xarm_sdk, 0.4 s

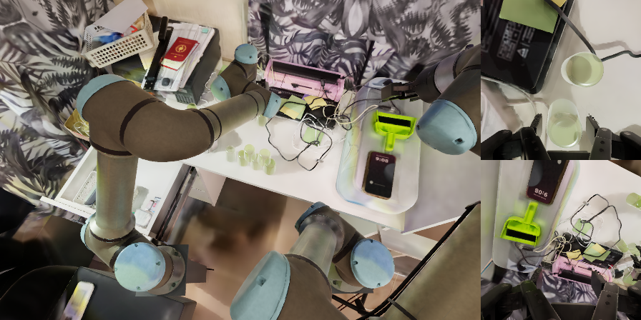R 374 -368 431, 47 -1 -88, -1 100 -2, 67. L 623 10 49, 0 0 -100, -100 0 0, 60. Camera -38 26 937, 44 1 -90, -1 -100 -2
right.set_servo_cartesian([373.8, -367.7, 431.0, -178.7, 28.3, -178.7])
right.set_gripper_position(649)
left.set_servo_cartesian([623.3, 10.4, 49.2, -179.8, 0.0, -90.0])
left.set_gripper_position(584)

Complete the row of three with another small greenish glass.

right.set_gripper_position(645)
left.set_servo_cartesian([623.1, 10.5, 44.7, -180.1, 0.2, -90.0])
left.set_gripper_position(39)
